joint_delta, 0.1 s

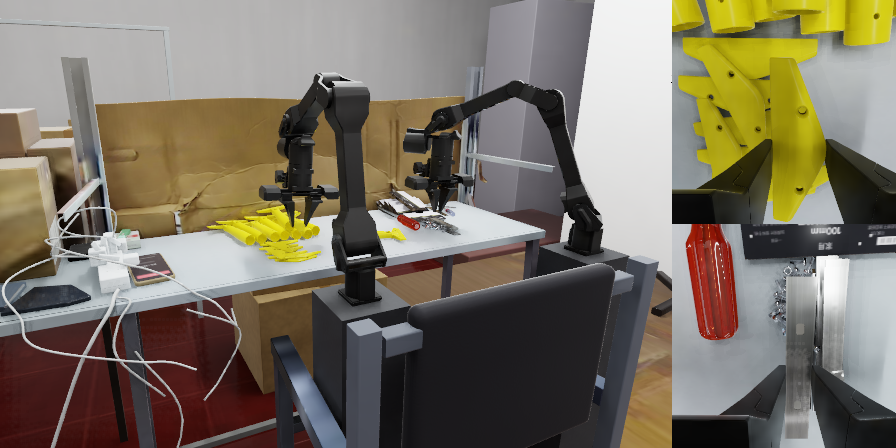R joints 38 112 87 -64 0 42, 290 -84 64, 1 2 -100, -8 -100 -2, 13. L joints -1 100 73 -64 -4 2, 309 319 67, -1 7 -100, -5 -100 -7, 25. Camera -707 684 380, 87 -40 -28, -42 -91 0

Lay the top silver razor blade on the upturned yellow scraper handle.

R573536546511490663498 L500500500500500500491
